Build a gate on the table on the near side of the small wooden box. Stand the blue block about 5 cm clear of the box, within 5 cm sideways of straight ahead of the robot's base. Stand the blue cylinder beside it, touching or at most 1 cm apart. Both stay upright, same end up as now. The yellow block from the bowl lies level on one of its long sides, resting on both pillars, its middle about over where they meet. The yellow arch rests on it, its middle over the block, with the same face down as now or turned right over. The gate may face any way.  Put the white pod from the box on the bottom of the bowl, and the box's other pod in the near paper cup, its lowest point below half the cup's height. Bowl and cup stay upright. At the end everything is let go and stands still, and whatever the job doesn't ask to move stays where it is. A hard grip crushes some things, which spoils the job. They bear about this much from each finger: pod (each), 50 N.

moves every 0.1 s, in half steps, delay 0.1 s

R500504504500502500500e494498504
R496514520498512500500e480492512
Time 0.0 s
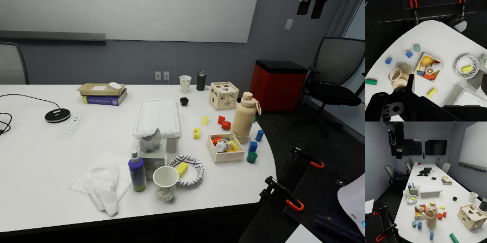C535 R583510385500599484421490440089e642444293

R493532542496526498500e455484527
R493556572492542498500e429478549
R494582600488556498500e405474576
R502608626484570498500e388474606
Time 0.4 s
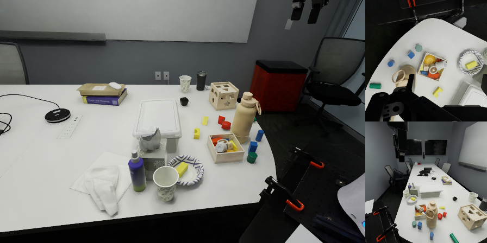C535 R583516391498598482412490453089e637442298

R513632646482582496500e385482640
R529656661478592498500e395496672
R547680665474598500500e416514699
R567700661472604501500e446536715
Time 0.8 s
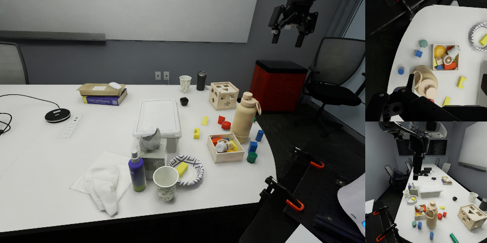C535 R587535408491597476401488489089e625440312

R585716650470608503500e478556722
R600724634468612505500e514576716
R604724612468610509500e548592703
R602716592470608513500e577604679
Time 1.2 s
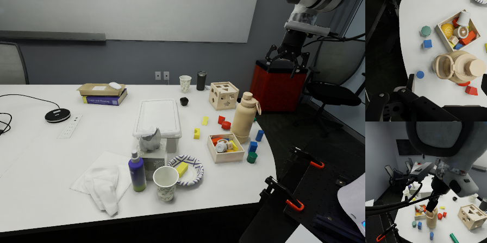C535 R602568426476593471411490544089e621446341

R597702574472602513500e593608652
R583678556474592514500e598606620
R567648543478580512500e592596590
R547612537482564512500e577580563
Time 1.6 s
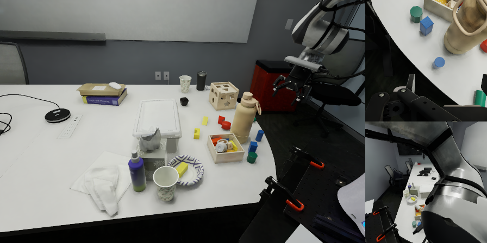C535 R619600433458587475443496582089e632460362

R525570532490546508500e555556539
R507532532496528506500e532532521
R495504530498516504500
R490490526500510502500
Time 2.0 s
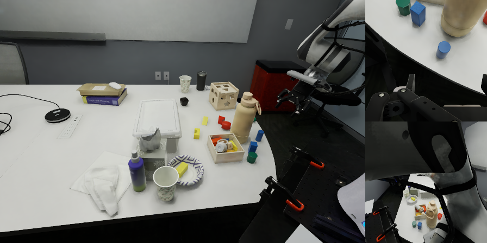C535 R626613434450584479461501592089e641469369

R490488524502508502500
R494490518502506502500
R496492514500506502500
R498494512
